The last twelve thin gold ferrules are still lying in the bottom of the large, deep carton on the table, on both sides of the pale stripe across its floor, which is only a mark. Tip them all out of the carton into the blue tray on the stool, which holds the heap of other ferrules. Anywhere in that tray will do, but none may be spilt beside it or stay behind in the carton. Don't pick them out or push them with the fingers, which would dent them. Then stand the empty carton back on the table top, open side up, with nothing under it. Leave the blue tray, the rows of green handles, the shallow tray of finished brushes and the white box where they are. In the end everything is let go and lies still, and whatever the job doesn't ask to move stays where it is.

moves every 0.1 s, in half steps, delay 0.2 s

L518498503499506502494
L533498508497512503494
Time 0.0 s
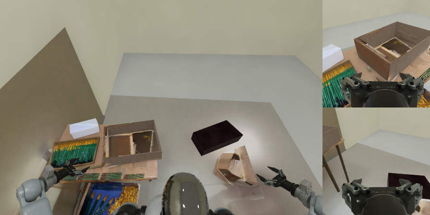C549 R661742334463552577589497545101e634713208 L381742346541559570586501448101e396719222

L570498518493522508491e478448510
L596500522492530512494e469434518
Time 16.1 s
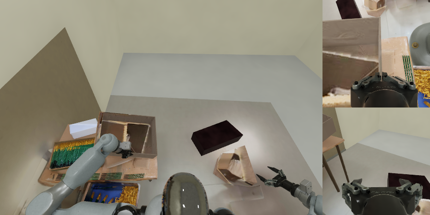C549 R661742334463552577589497545101e634713208 L456753362532593520502521402003e380691276

L524544510484488476498
L520542510485488481498
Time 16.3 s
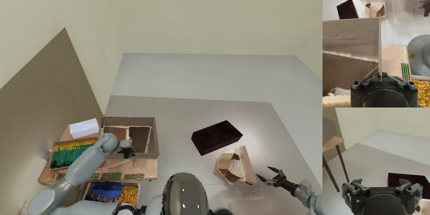C549 R661742334463552577589497545101e634713208 L459756363539591516506515401003e380691277

L518538510490492486498
L516538509495494490498
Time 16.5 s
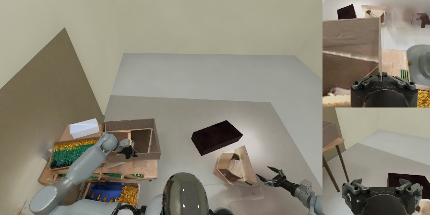C549 R661742334463552577589497545101e634713208 L463762363548587511513505401003e380691280

L504524508
L493512502500500500498
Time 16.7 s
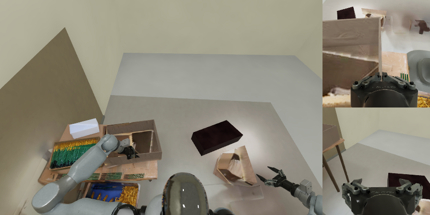C549 R661742334463552577589497545101e634713208 L465766364552585509515501401003e380691282

L492504504
L495502503
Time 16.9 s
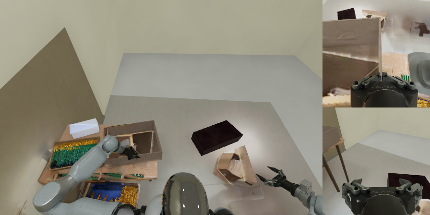C549 R661742334463552577589497545101e634713208 L465768364553584509516500401003e380692282

L495500503
L495500503
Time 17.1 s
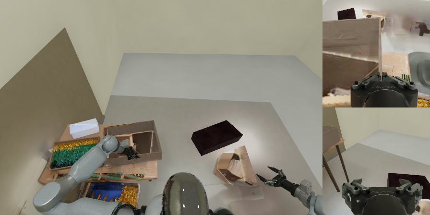C549 R661742334463552577589497545101e634713208 L465768364553584509516501401003e380692282

L496502501
L497500501
L497500501501500503523
L497500501501500503523
L502498501500500500518
L502500501500500500505
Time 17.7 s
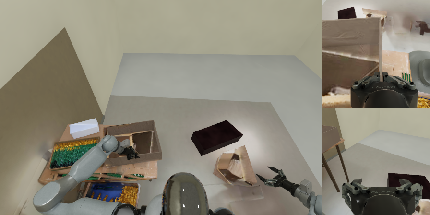C549 R661742334463552577589497545101e634713208 L464768364552585509516501401006e380692282

hold
hold
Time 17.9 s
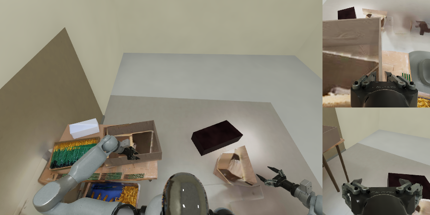C549 R661742334463552577589497545101e634713208 L464768364552585509516501401024e380692282

hold
L488480498500500500526
L475458499500500500526
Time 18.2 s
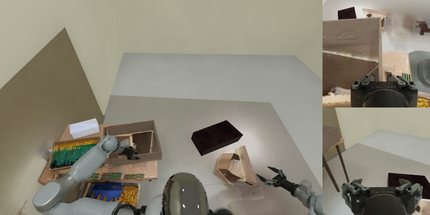C549 R661742334463552577589497545101e634713208 L464768364552585509516501401024e380692282

L468424509503500499540
L469402513502500501530
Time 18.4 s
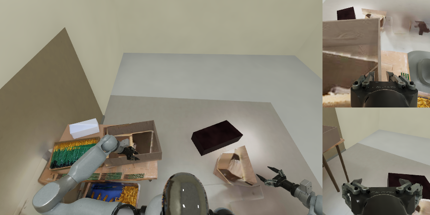C549 R661742334463552577589497545101e634713208 L463765364552585509516500401039e380691281

L479418519502498501540
L493444517501498498532
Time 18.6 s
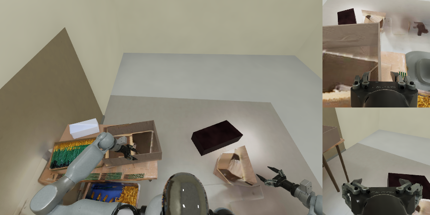C549 R661742334463552577589497545101e634713208 L460757364553585508515500401063e380691279

L498474508500500500520
L499490504502500501507
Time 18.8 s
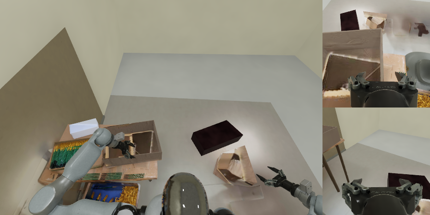C549 R661742334463552577589497545101e634713208 L458749366552585509516501401087e380690280

hold
hold
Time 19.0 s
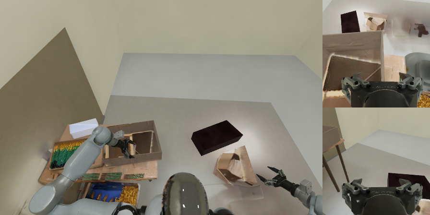C549 R661742334463552577589497545101e634713208 L458747367553585509516501401099e380690280

hold
hold
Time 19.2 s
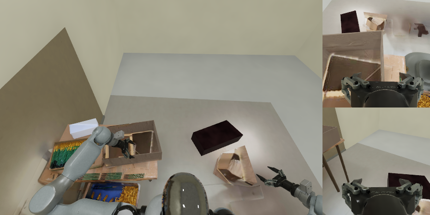C549 R661742334463552577589497545101e634713208 L458747366552585509516501401100e380690280

hold
hold
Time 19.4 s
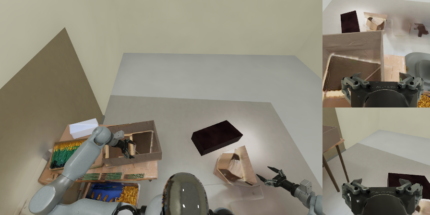C549 R661742334463552577589497545101e634713208 L458747366552585509516501401100e380690280

hold
hold
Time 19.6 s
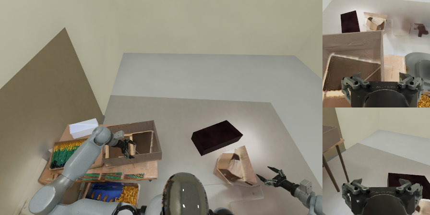C549 R661742334463552577589497545101e634713208 L458747366552585509516501401100e380690280

hold
hold
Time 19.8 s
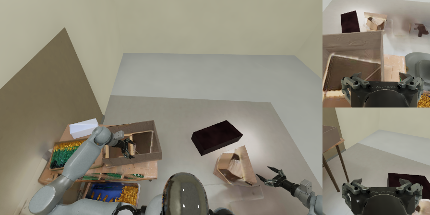C549 R661742334463552577589497545101e634713208 L458747366552585510516501401100e380690280

hold
hold
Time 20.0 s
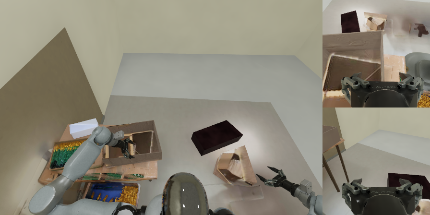C549 R661742334463552577589497545101e634713208 L458747366552585510516501401100e380690280

hold
hold
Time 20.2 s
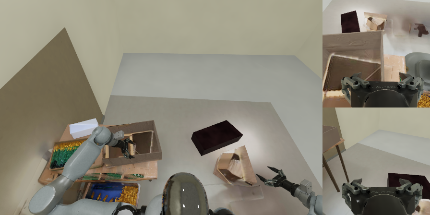C549 R661742334463552577589497545101e634713208 L458747366552585510516501401100e380690280

done
